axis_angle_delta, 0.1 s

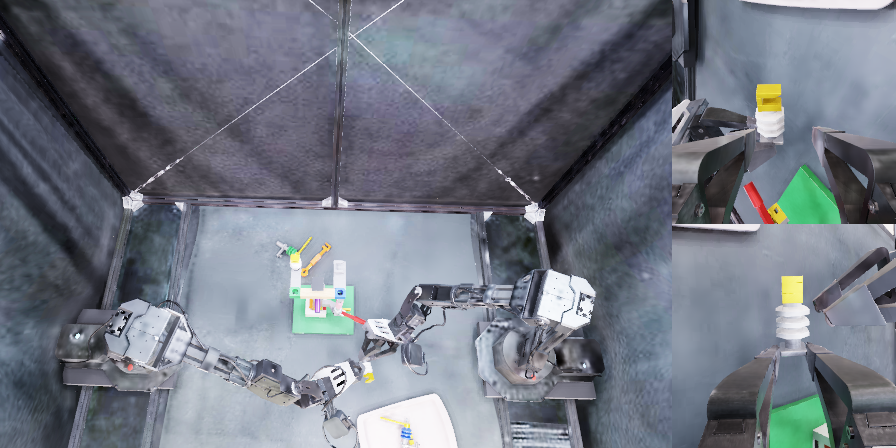R -15 -84 76, -55 54 -64, -3 75 66, 18. L -54 -55 92, 27 -64 -71, -30 65 -70, 42. Camera -214 17 1256, 43 -1 -90, 2 -100 3

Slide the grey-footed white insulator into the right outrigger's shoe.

right position: 0.0 0.0 0.0; rotation: 0.37 -0.34 0.87 0.1; gripper: 0.0
left position: -0.3 -0.5 1.1; rotation: -0.95 0.22 -0.22 1.7; gripper: 4.2
